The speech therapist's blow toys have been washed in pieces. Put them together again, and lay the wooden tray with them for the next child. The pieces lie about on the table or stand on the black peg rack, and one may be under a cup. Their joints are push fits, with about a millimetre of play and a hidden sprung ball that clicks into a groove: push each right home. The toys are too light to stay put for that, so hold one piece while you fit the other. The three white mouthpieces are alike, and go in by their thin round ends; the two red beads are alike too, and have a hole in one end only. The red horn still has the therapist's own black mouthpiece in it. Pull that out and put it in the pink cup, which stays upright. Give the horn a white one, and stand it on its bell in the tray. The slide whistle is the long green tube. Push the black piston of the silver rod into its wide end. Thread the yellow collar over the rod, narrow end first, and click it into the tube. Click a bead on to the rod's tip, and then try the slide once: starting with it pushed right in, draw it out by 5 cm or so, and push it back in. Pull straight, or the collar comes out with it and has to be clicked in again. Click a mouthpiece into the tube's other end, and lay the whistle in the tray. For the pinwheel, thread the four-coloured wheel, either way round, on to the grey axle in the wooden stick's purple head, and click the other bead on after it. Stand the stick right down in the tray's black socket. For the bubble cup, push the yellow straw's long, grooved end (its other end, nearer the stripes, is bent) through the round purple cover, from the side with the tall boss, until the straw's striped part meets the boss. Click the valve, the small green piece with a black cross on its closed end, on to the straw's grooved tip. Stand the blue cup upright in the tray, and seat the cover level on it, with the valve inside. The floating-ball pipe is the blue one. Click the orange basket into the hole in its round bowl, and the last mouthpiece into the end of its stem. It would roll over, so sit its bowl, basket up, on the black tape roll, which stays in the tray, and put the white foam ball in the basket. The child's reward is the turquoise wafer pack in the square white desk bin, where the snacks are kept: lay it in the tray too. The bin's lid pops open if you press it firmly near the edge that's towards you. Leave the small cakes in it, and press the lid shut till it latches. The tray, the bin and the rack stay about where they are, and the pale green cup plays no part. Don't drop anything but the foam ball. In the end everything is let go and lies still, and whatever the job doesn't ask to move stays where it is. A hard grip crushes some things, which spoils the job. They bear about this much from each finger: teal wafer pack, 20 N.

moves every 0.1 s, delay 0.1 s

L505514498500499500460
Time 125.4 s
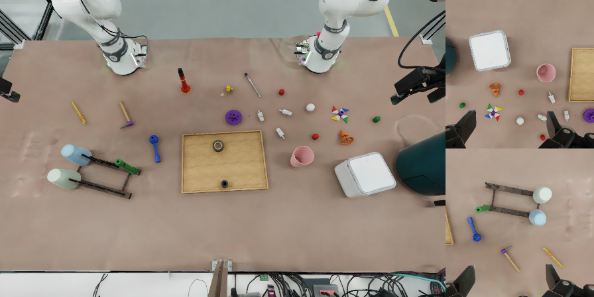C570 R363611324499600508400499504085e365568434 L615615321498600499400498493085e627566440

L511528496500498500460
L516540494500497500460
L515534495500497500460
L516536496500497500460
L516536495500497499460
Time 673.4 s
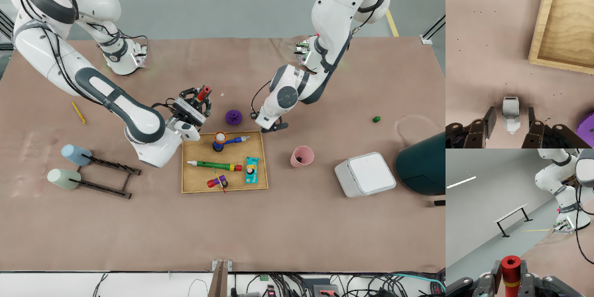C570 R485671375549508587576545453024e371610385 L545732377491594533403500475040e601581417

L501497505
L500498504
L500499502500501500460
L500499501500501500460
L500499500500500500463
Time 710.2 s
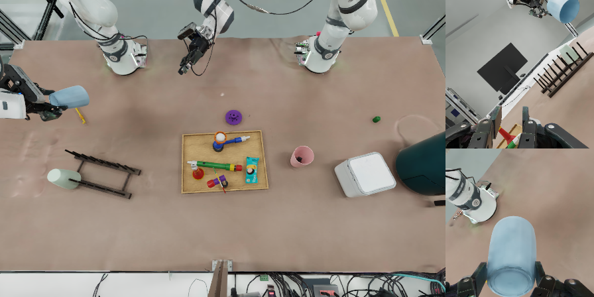C570 R356659355514582556561537430060e358570429 L456680401457502410434567533027e567592452

R545492528504494485490 L483502499498505501500
R551491531505494483490 L483502500498505501500
R542492526504495486490 L483502500499505501500
R543493525504495486490 L483502500499505501500
R546494525504495485490 L483502500499505501500
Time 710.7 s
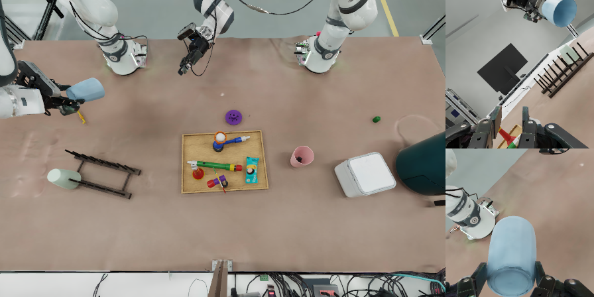C570 R370659362521576562569533436060e359569430 L456680401457502410434567533027e567592452

R552495527505495483490 L483502500498505501500
R542494523504495486490 L483502500498505501500
R543496521504495485490 L486503499499503501500
R546498519504496484490 L487504500499503501500
R552500519504496482490 L488504500499503501500
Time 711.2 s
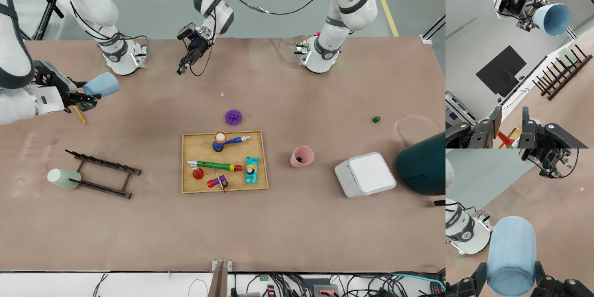C570 R383660367527570566576527440060e361569430 L454680401455501411434567534027e567592452

R542499515504496485490 L488504500
R543503512504496484490 L488504500
R547506509504497483490 L488505500
R553509507504497481490 L488505500
R543507506503498484490 L488505500
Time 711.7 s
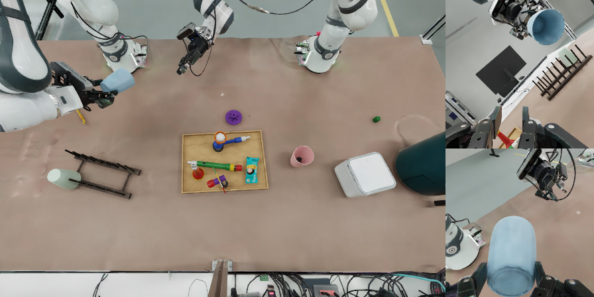C570 R397662371534562571581519444060e361570428 L454680401455501411434567534027e567592452

R544508506503497483490 L488504500
R547507505503498482490 L488504500
R552508505503498481490 L490504499
R543505505503498484490 L492504500
R545506505503498483490 L493503500
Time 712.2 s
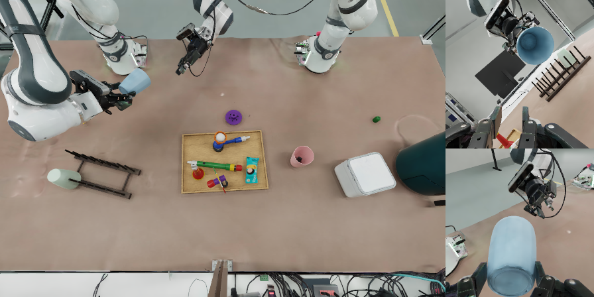C570 R412667373540554574585509447060e361573422 L453680401454501411435568534027e567593452

R547506505503499482490 L494503500
R553507505503499480490 L495502500
R543504504503500484490 L495501500
R543504505503500484490 L496501500
R542503504502500483490 L496501501
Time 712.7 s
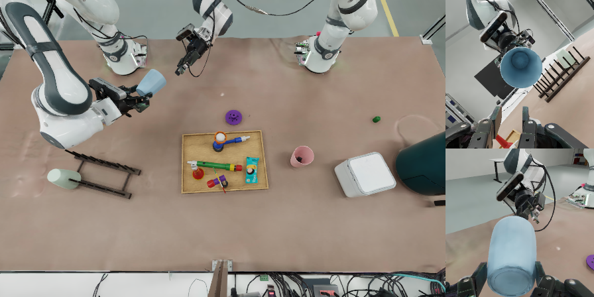C570 R425672374546544577586499449060e360577415 L452681401454500411435568534027e566593452

R541501503502500483490 L497502501
R534499502502500486490 L497502501
R531498501502501487490 L497501501
R528496500501501488490 L497501501
R527494498501501488490 L498501501
